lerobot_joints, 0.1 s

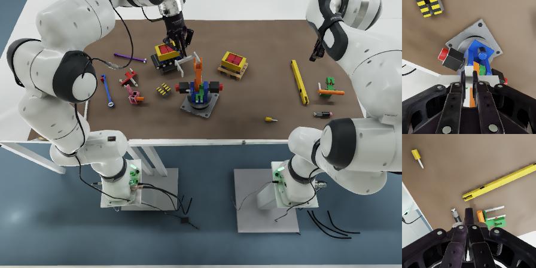R joints -21 -37 14 -137 9 102 -79, 370 -423 273, 0 1 -100, 93 -36 0, 0. L joints 4 0 -38 -104 -17 93 -59, 412 101 255, -31 -18 -93, 53 -85 -1, 12. Camera -294 6 982, 42 2 -91, 1 -100 -2
{"right_j1.pos": -20.5, "right_j2.pos": -36.9, "right_j3.pos": 13.7, "right_j4.pos": -136.7, "right_j5.pos": 9.0, "right_j6.pos": 101.6, "right_j7.pos": -79.4, "right_grip.pos": 0, "left_j1.pos": 4.3, "left_j2.pos": 0.3, "left_j3.pos": -37.5, "left_j4.pos": -104.2, "left_j5.pos": -17.1, "left_j6.pos": 93.3, "left_j7.pos": -58.6, "left_grip.pos": 13}

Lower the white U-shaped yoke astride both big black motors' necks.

{"right_j1.pos": -20.5, "right_j2.pos": -36.9, "right_j3.pos": 13.7, "right_j4.pos": -136.7, "right_j5.pos": 9.0, "right_j6.pos": 101.6, "right_j7.pos": -79.4, "right_grip.pos": 0, "left_j1.pos": 0.1, "left_j2.pos": 12.3, "left_j3.pos": -39.9, "left_j4.pos": -93.9, "left_j5.pos": -10.3, "left_j6.pos": 88.2, "left_j7.pos": -52.2, "left_grip.pos": 0}
